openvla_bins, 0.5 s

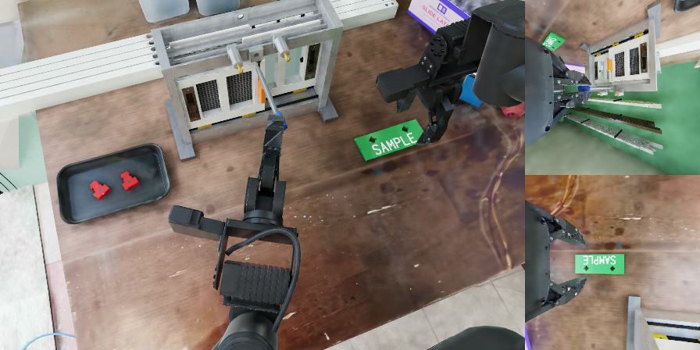R 309 -106 873, -1 45 89, -34 -84 42, 78. L 20 -77 651, 13 -88 46, 1 -46 -89, 16. Camera 783, 0 -45 -89

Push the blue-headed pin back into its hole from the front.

128 128 128 128 128 128 185 128 125 128 128 130 126 0
